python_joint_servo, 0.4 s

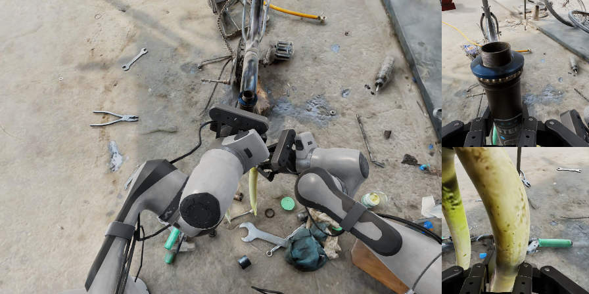R joints 91 -39 -76 -141 14 152 -76, 507 -73 307, 16 74 -66, 97 -25 -5, 32. L joints 14 -33 -43 -128 -4 157 -22, 522 -16 570, 82 -15 -56, -19 -98 -1, 38. Camera 163 -11 1253, 37 6 -93, 16 -99 0
right.servo_j([1.587, -0.675, -1.329, -2.455, 0.245, 2.646, -1.320])
right.gripper.move(0.032)
left.servo_j([0.247, -0.569, -0.744, -2.235, -0.070, 2.733, -0.377])
left.gripper.move(0.038)

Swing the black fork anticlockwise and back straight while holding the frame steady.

right.servo_j([1.277, -0.560, -0.948, -2.684, 0.303, 2.972, -0.993])
right.gripper.move(0.000)
left.servo_j([0.244, -0.577, -0.726, -2.206, -0.069, 2.756, -0.365])
left.gripper.move(0.000)
